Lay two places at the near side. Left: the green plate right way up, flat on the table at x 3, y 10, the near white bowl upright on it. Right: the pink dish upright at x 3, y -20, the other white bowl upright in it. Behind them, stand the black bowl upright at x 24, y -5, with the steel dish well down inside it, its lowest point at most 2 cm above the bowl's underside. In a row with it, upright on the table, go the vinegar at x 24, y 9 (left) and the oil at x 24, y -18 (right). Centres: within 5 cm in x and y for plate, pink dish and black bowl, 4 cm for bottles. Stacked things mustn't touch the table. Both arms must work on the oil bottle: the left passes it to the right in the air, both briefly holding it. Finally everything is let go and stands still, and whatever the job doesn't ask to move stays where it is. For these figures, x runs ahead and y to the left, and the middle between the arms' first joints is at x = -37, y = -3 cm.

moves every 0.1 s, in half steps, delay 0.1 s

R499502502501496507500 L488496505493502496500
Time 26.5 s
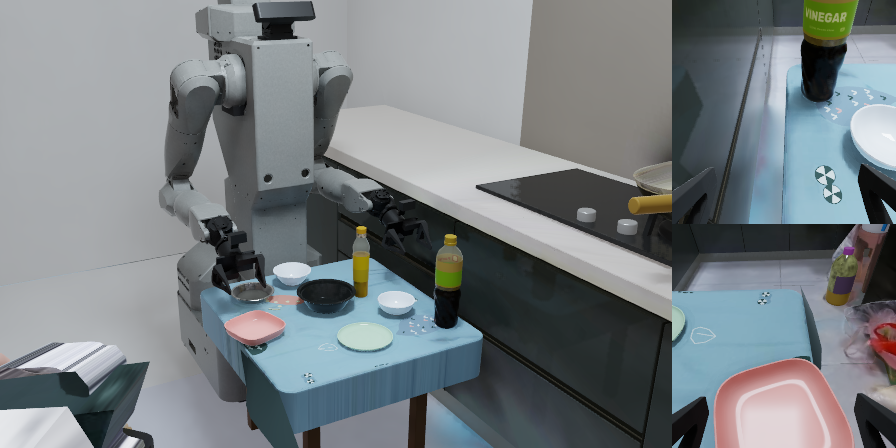C521 R443694648544538419411503454089e373680792 L555693711546537419413501451089e471678849

R495506502501492514500 L477494508488504493500
R491510504501480532492 L446488523472508485493
R487512502499472545492 L419480531459514480493
R485516506497458560487 L390476538454518480489e464442583
R482520504497450569491e340466363 L381476540456520481493e472446573
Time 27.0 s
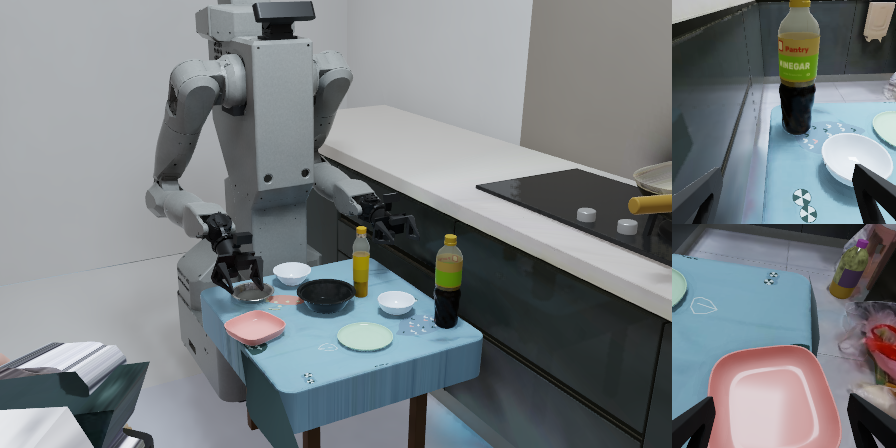C521 R442696650545549426421484441077e362679784 L541685715542504409409500458079e466672857

R482524508498438579487e321444328 L380466515481518492490
R476528510497426589492e304418287 L389464490509516505493
R471530512495414597487e293386244 L413436455525516509489
R464536512495400609492e290352204 L437422436531518510493
R456538515495386618488e298318167 L467416430521520507492e547550451
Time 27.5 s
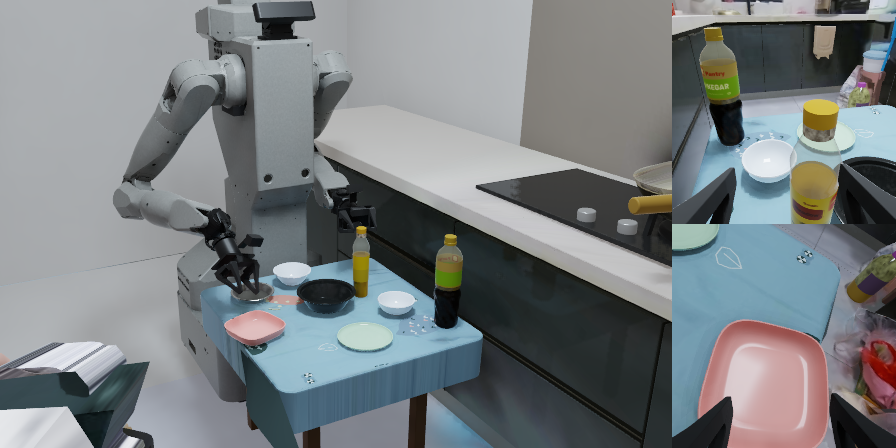C521 R444698652548561438446465424055e343674765 L514676711526512404403500474061e463667864

R446542516497374628492e314288138 L485412428510520503495e567560436
R432546516499360636487e337268120 L497436446503516499495
R418550517500348646492e366258118 L503460465501510498500
R401554515501340649490e391262134 L499486486
R385556510504334652495e417272154 L498498495
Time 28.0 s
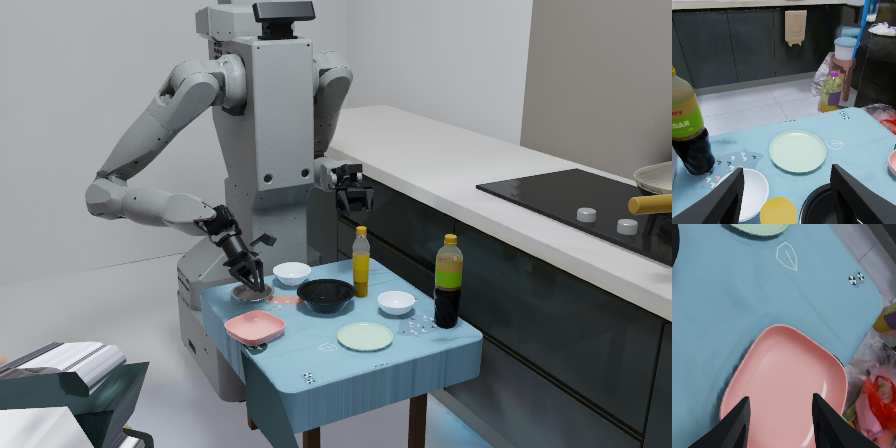C521 R452699657553570453481456412035e330665741 L513662699515517403401500485054e471676854

R368556501502344647495e435288192 L501502498
R356554493501354641500e450306232 L500504500
R346548482497374631500e460326276
R343542471496394616500e468350321
R346534464495416602500e472372359
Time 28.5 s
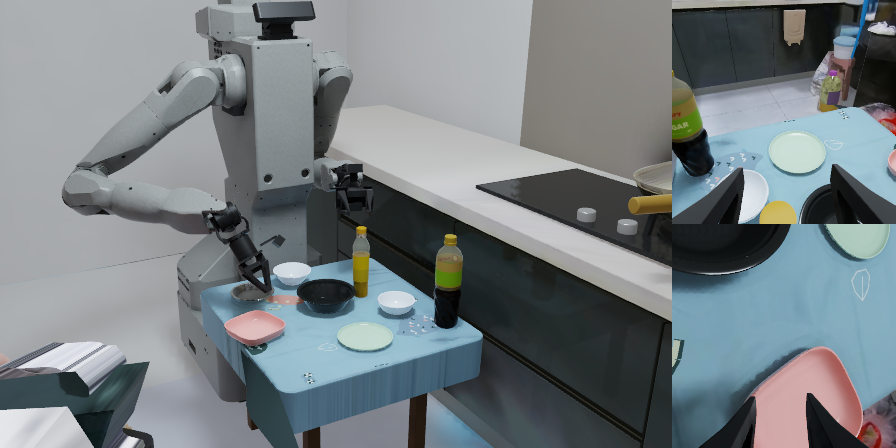C521 R453703664547585476533458416030e325652716 L513662699515517403401500485054e472676854

R360524456494438583500e478394395
R386512454492460561500e481420426
R421502457492478539500e488446455
R468492467493494512500
R498498487
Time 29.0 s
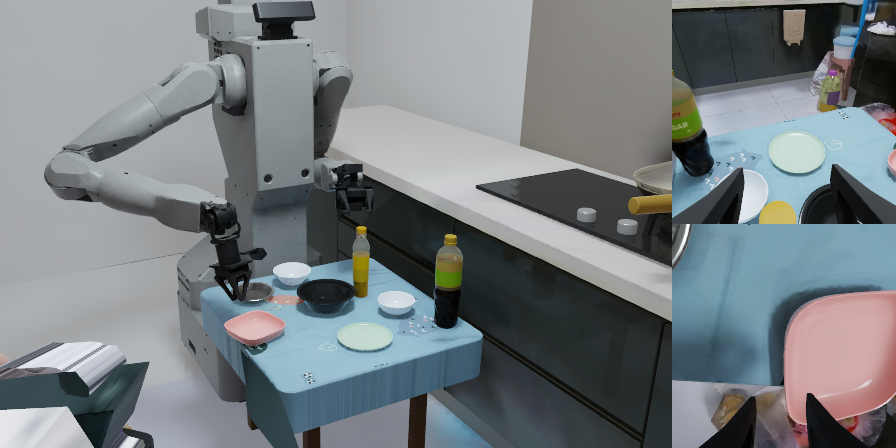C521 R435706658519596481567473431030e322639701 L513662699515517403401500485054e472676854

R495506502
R495506502
R496504500
R496504500
R496502500
hold
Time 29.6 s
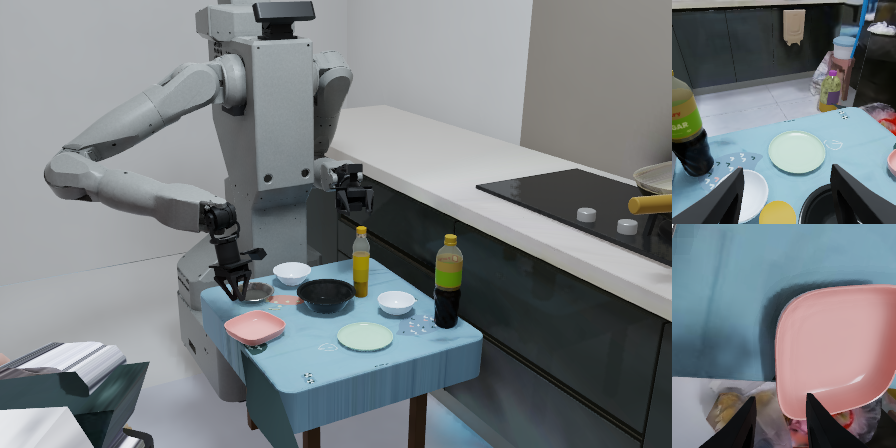C521 R435707658519596481567473431030e322639701 L513662699515517403401500485054e472676854

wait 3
R501508498 L503506499
R500518496 L504512497
R499536488 L506530494
R504552488500498500500 L509542491
R506554489 L510548490
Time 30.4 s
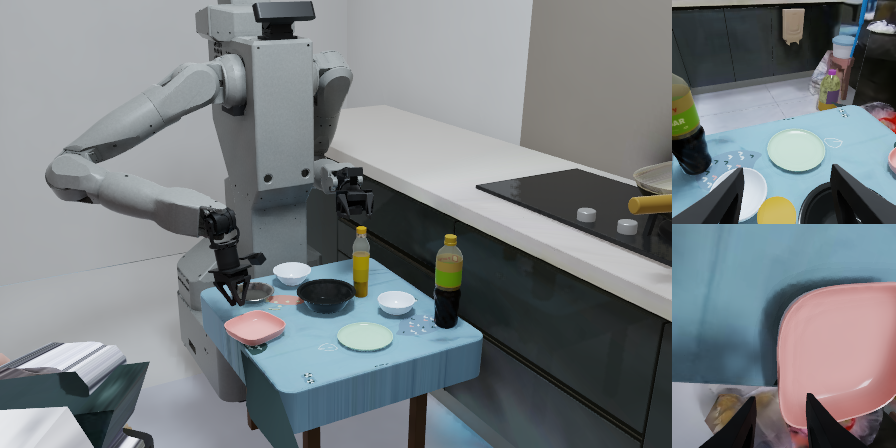C521 R435713657519596482568474432030e323641702 L513667699514517403401499485054e472676853

R509548491 L507546490
R507528490 L505528491
R505514496 L504516493
R503502495 L503506495
R503500495
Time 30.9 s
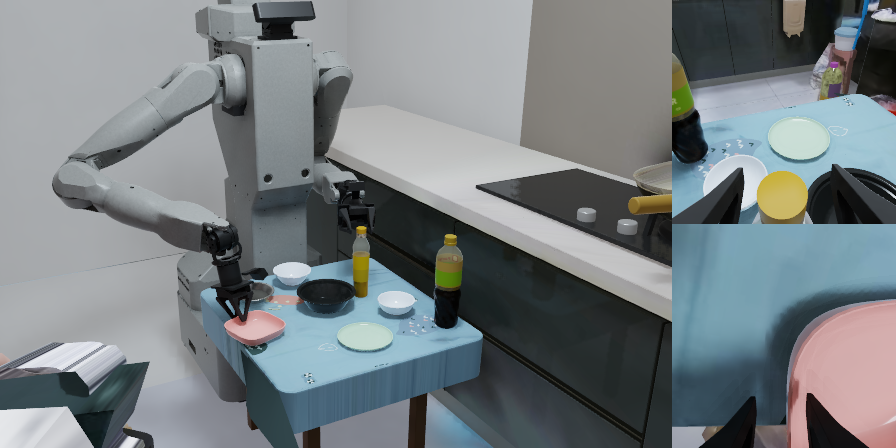C521 R436720656519597483568475431030e326645703 L514674697514518403401499485054e473676853

R503498495
R503496495
R501496494
R501496494
R502498496
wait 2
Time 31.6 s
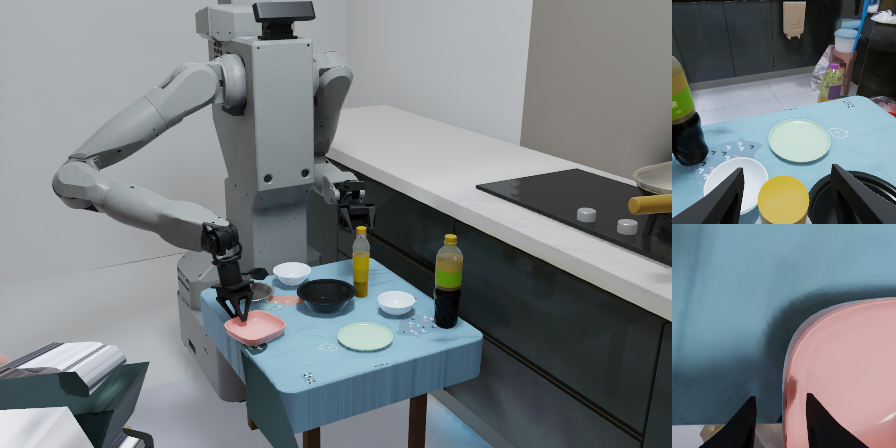C521 R436720656519597482568474432030e326645703 L514674697514517403401499485054e473677853

hold
R500500500500500500470
R500500500500500500470
R501500498500500500485
hold
R501492503
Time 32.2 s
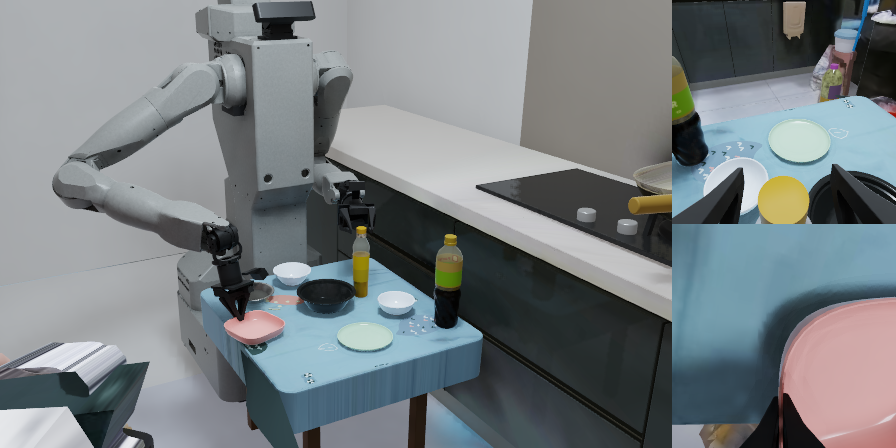C521 R436720656519597482568474432002e326645703 L514674697514517403401499485054e473677853

R502484508
R517470532500510500498
R530462553500518500498
R549478577501520498498
R559502593502520496498
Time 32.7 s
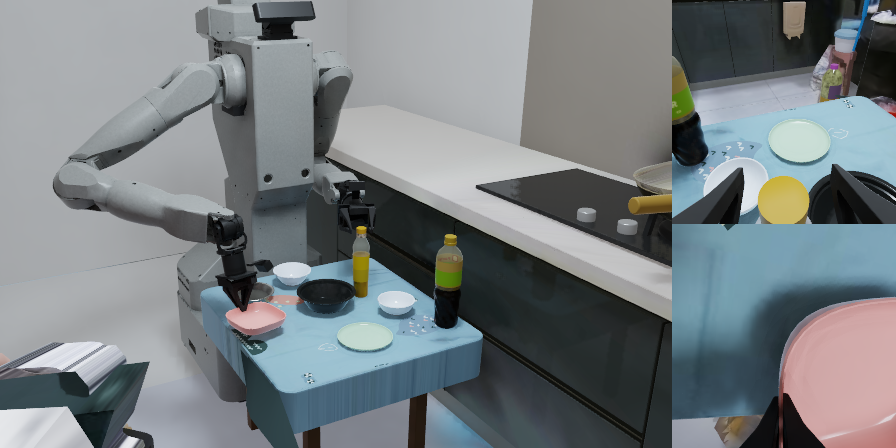C521 R440714663516596479561474425002e328648705 L514674697514517403401499485054e473677853

R549520577502516496498
R536526551501510498498e531558544
R515522522e520544543
R504520514
R501512512
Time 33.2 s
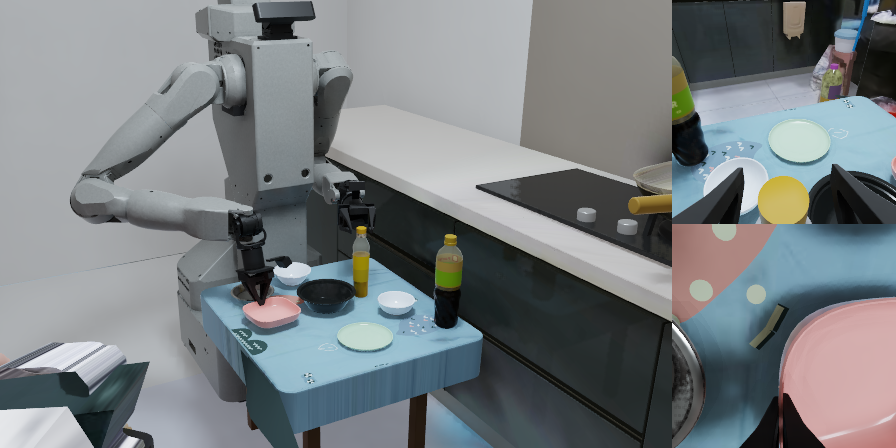C521 R448719675515596478554473420002e334658711 L514674697514517403401499485054e473677853

R498504504
hold
hold
R498500499502500501520 L499500502500500500460
R498498499500500500520 L501500503500500500460
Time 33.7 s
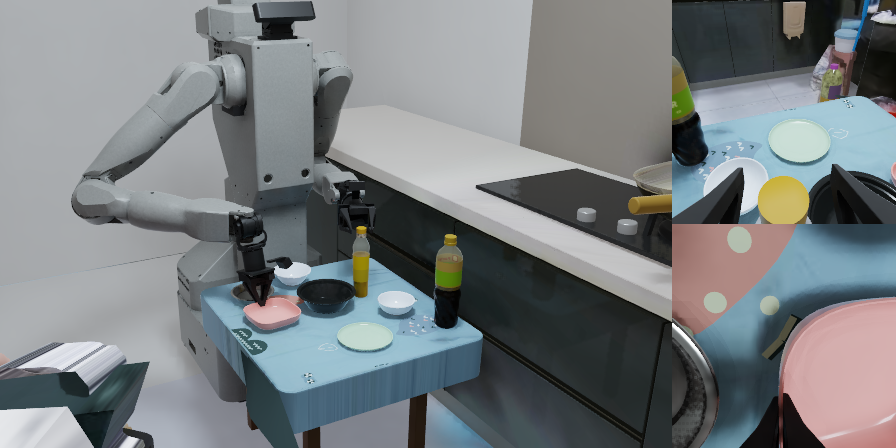C521 R448719675515597479554474420006e334659712 L514674697514517403401499485040e473677853

R499488502501500498516e499510518 L501498503500500500461
R496478507e499510522 L500498500500500500475
R501458514498502495500 L500492500500500500475
R509442525498502492500 L502484501501500498475
R531424506489512474510 L505452498503496499490
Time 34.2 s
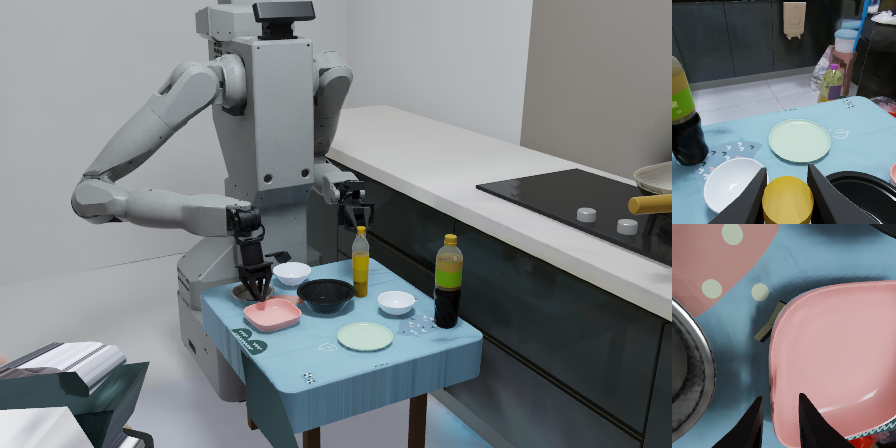C521 R448711676518596477552471420022e334661717 L515674697514519403401499485025e473678851

R551418489483518459510e510544583 L509422496504492500490
R572430489491520441516e534578639 L511390476503492499490
R597440505501520423512e564598676 L507380458502494501490
R614428491516520404518e591600684 L502402426500506500490
R611422480522520401512e605592666 L497426401496514498490
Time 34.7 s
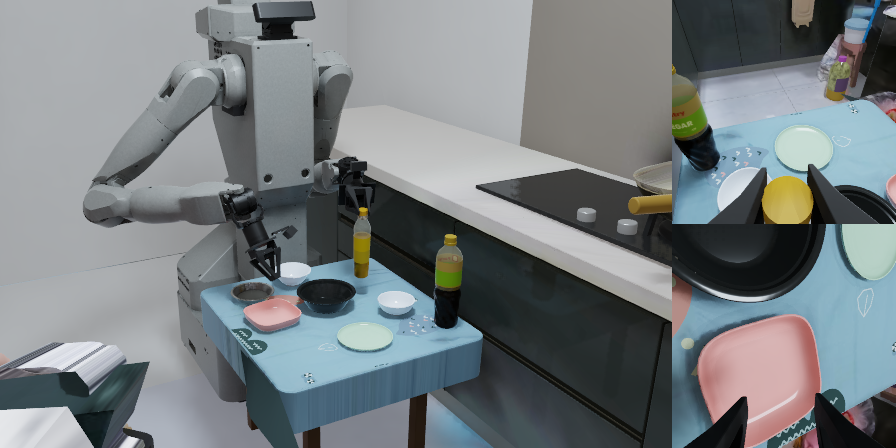C521 R462695671548581466528450418046e338669733 L516655691518525405402499482025e475683838

R597426476523518408506e604578643 L497460426498512499490e550532409
R600424470536514404512e623574621 L486482404496520498490e561528401
R584436475539510416512e613562593 L487486432494516499490
R589430471547506414507e628558574 L483494414494518499490
R574436472540504426500e615546553 L488496443496512498490
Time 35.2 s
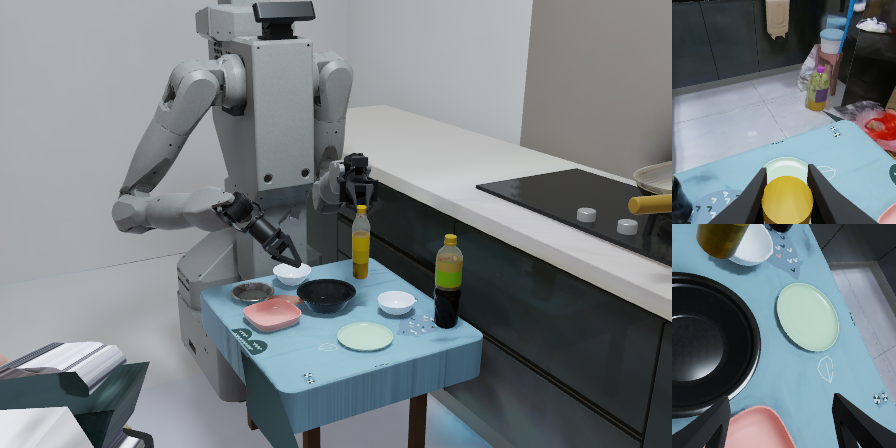C521 R477683668580555476501459409063e355681749 L514652673506524403400499494025e485689818

R579434472551496427509e626544523 L475498429492516498490e534506446
R585428469560490428509e636540497 L469500424488516498490
R569442474549488447507e612528483 L467510434491514500490
R548460478532490465500e578516481 L477506458491508500490
R523480492515494485500 L489492483493504501490
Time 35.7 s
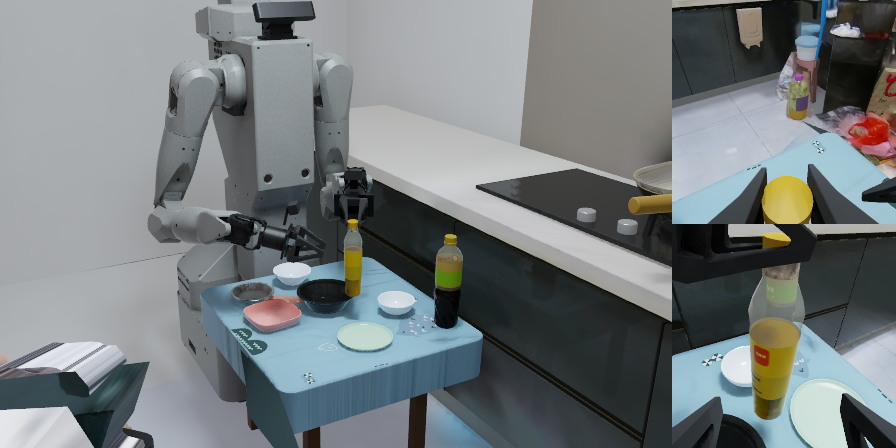C521 R493671663598518497497499400073e376688752 L507655658494519402400500506025e490690808

R505496496 L496496495
L498490499
L498488499
L498488499
L498488499
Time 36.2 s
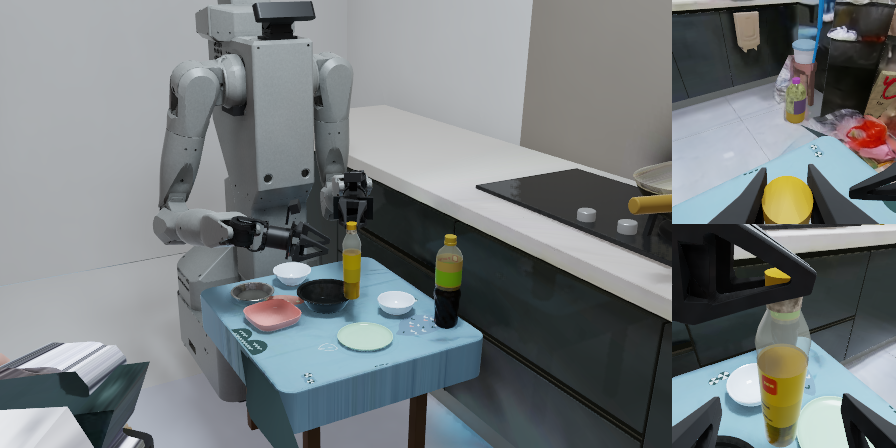C521 R493670662599516498498501400073e380689751 L507656657494519402400500506025e490690808

L498492499
L498494499
hold
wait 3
R510504499
R520508497
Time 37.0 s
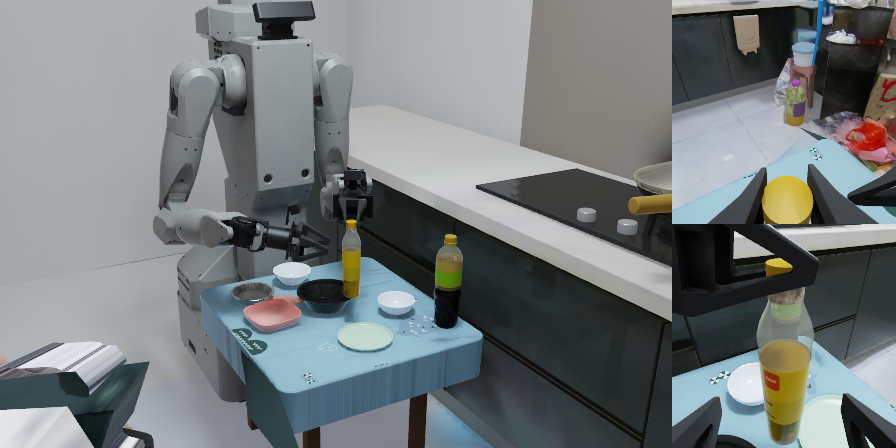C521 R493671662599517498498501400073e381689750 L507655657494518402400500507025e490690807

R551516494
R577520492
R588514493
R582508492
R557500492
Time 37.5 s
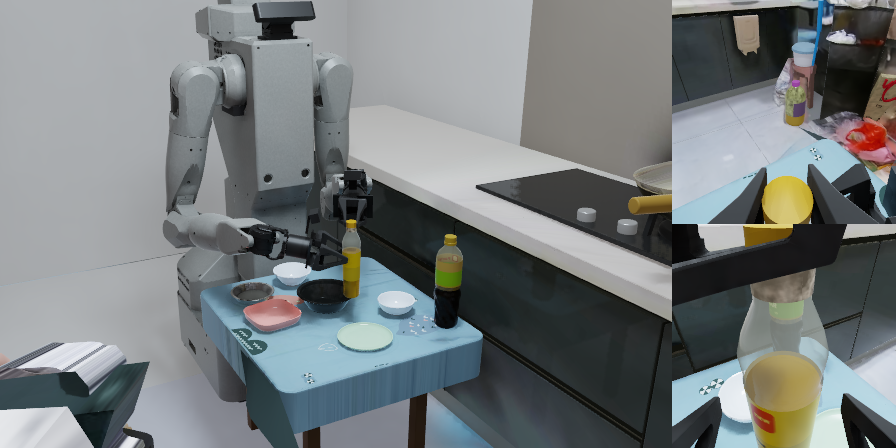C521 R509676661598518498498502400073e389689748 L507655657494518402400500507025e490690807

R534498496
R513496498498502499460
R504498497497502501460
R503498499498500499460
R501498498498500499461
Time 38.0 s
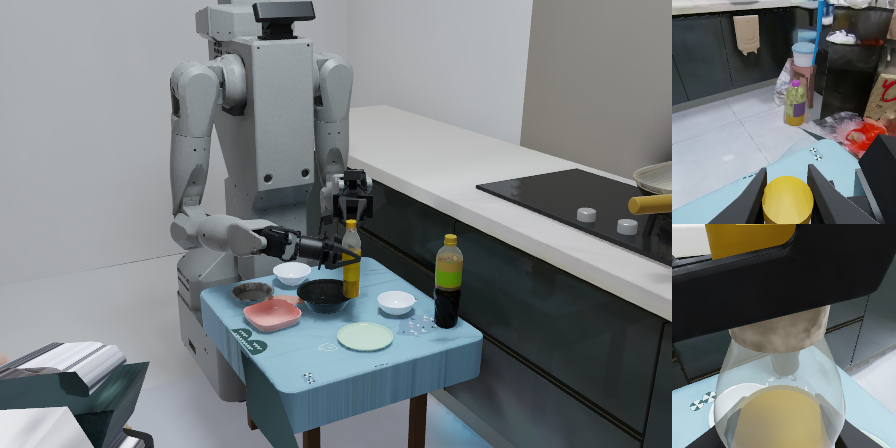C521 R513676661598517498498502400039e394690746 L507655657493518402400500507025e490690807

R503496499498500499462
R503496499498500499462
R501496498
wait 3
L502502501500500500529
L500502500500500500529
L500494509500500500526
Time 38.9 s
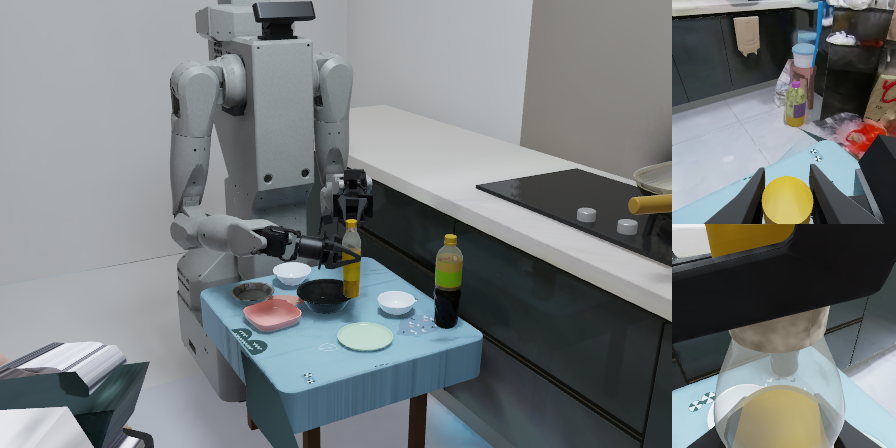C521 R514677660598518497497501400039e394690746 L507654657493517402400500507047e490690807

L501488514503498499507
R495492493500504500490 L508468532501496498500
R488488480500506500490 L517454544500496500500
R468490453500516500490 L544440553496488500500
R451494428500524500490 L564432553491480500500
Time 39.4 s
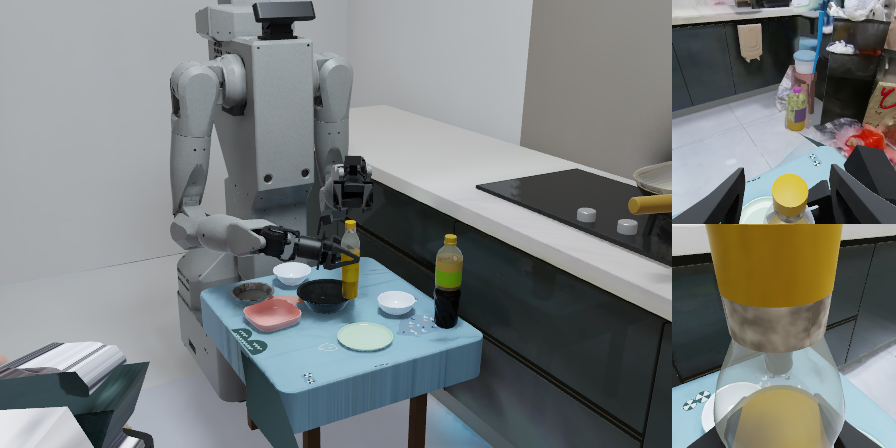C521 R511676656598518493492501400039e394690746 L510642664497514401400499503053e489690808

R429506409500532500490 L587432549489470499500
R422520405503532499490 L599432544487466500500
R427542413503532499490 L604432543485464499500e493500487
R436554417502534501490 L607432542486464497500e505500482
R457568436503530499490 L605430541485466494500
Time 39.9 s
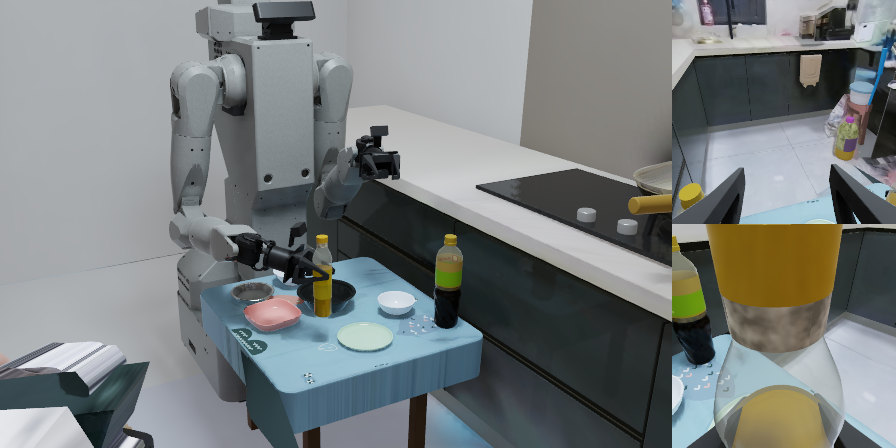C521 R492680630591517463462499407039e394690747 L535625676526503403403499474053e487690807

R477574454503524499490 L610424541485462494500
R495566477503514499490 L596432536487466495500
R499554488503510499490 L583440531487472495500e532500467
R500528496 L558460520491482495500e540500485
R498518499e488500498 L537476511497488494500
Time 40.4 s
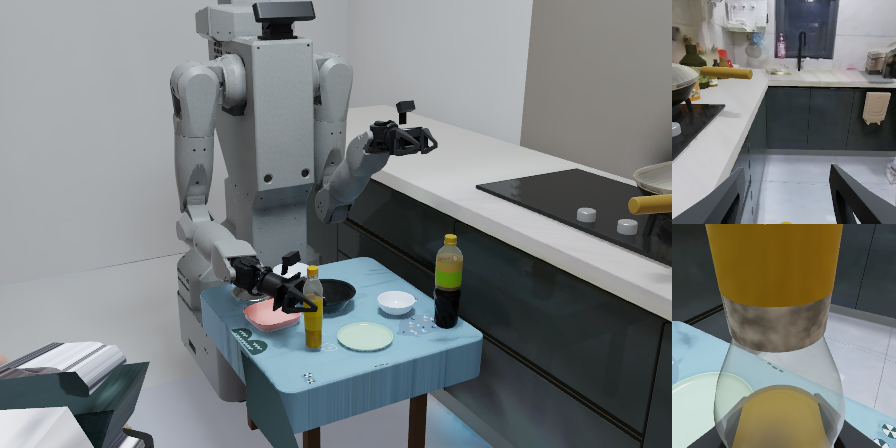C521 R489694623586517451450501413039e397690749 L558609685551490415414498449053e489690799

R499506502e482500495 L518492505500494496500
R496506503 L506500501
R495504502 L503506499
R498504504 L501506498
R498502504 L501506498
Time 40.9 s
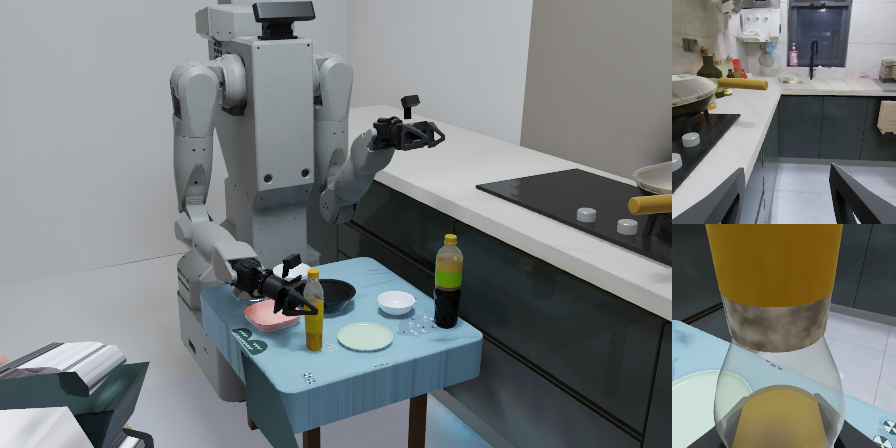C521 R490695623586517451451501413039e396690749 L560607686553488416416500446053e493690798

L503504499
hold
hold
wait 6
R501500498500500500530
R500500500500500500531
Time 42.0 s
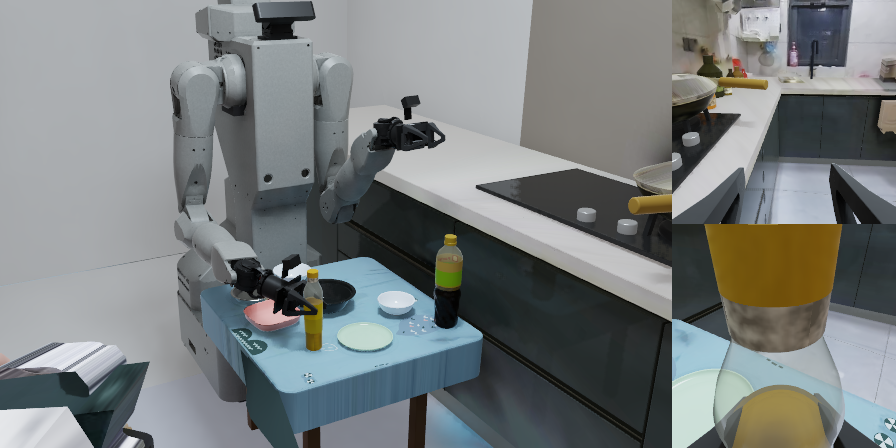C521 R489695624586517451451501413040e396690750 L560607686553488416416500446053e493690798

R491498504500500500528
R481500510499500502508
R456498526
R438502544502498505500
R446510562496496520500
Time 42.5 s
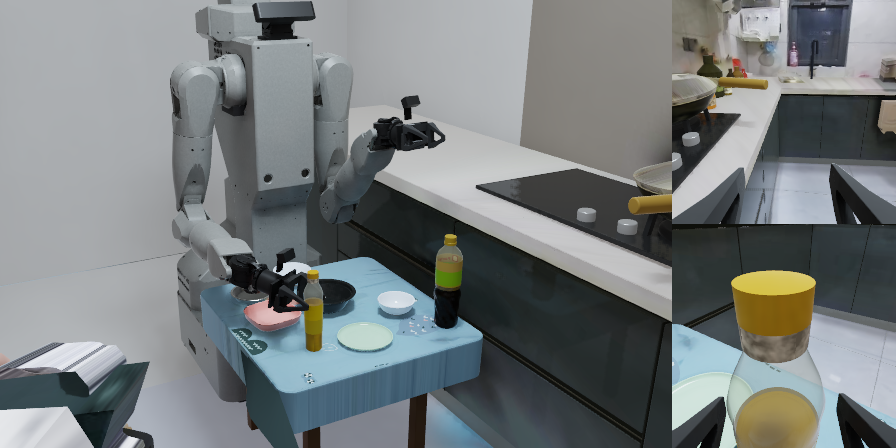C521 R483690627586515451451500413068e391690752 L560607686553488416416500446053e493690798

R467516573488494535500
R513518585477486551495
R545522586472482564495
R566522584470474572494
R570514572468470571500
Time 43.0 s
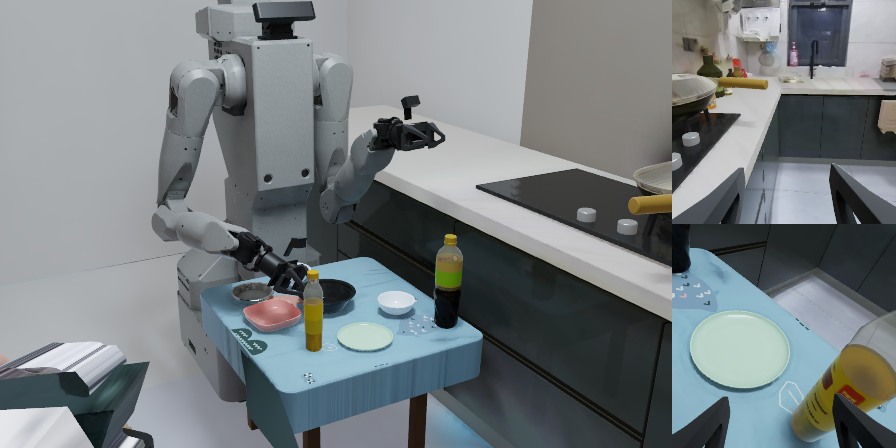C521 R488696649578545456471464411062e376687752 L560607686553488416416500446053e493690798

R572510564468462571494
R573508558469460570500e494476335
R576512562470452572494e521468318
R588516573470442580500e558458304
R601524587474430586495e598452298
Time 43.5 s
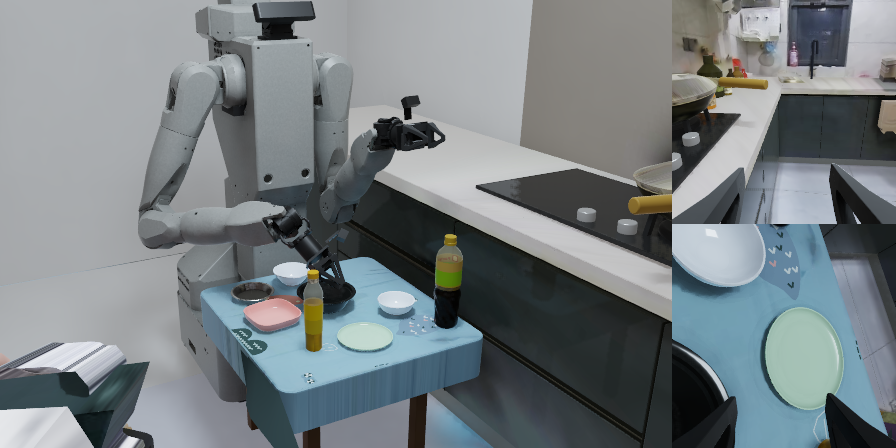C521 R505698666564570467519445418052e374684729 L560607686553488416416500446053e493690798

R608532595474420595500e639444298
R609544589475418593500e656442316
R608556581475416591500e672440334
R596568561478428579495e658448367
R584578539479440568495e641456399
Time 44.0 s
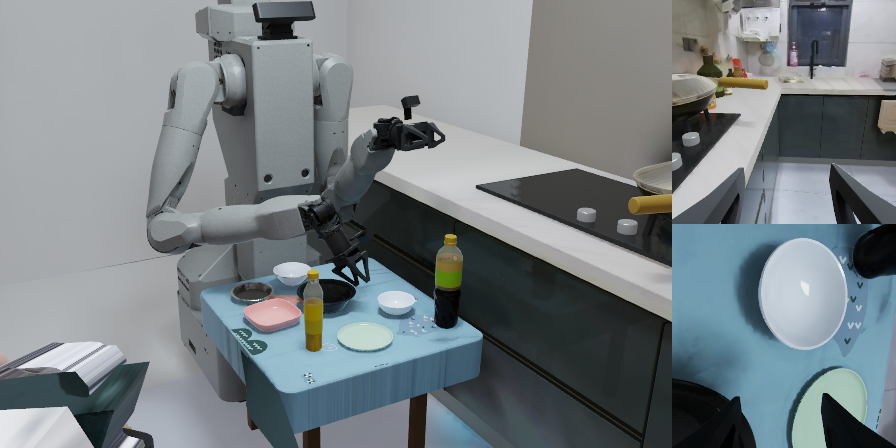C521 R519705679548586481558453434047e387680711 L560607686553488416416500446053e493690798

R565576515480456553491e614466428
R548568496484472537494e586476455
R530542487490488518494e551486478
R513516484
R498506492
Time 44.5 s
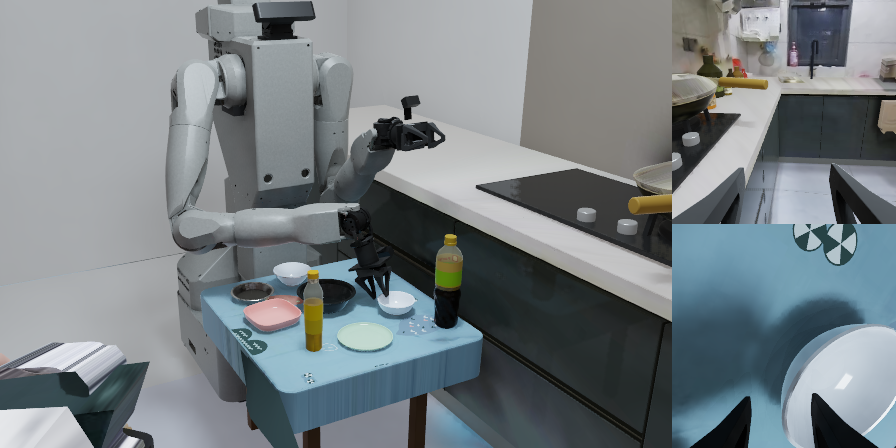C521 R528716682532593482579463451035e403676701 L560607686553488416416500446053e493690798

R496508495
R497506496
R497506496
R497506496
R496506495
R496506498
R498504499
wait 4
R501502498500500500465
